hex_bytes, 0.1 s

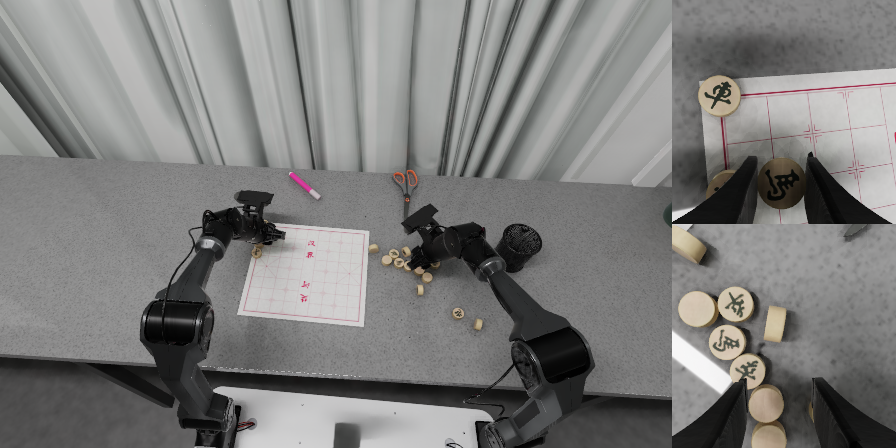R 216 843 486, -18 93 31, 80 -4 60, 36. L -173 861 554, 25 88 41, 96 -15 -25, 25. Camera 905, 0 82 57, 100 0 0

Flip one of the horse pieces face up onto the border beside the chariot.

7EE7E27F28277E67C9A3980B7DB801817803835D2E
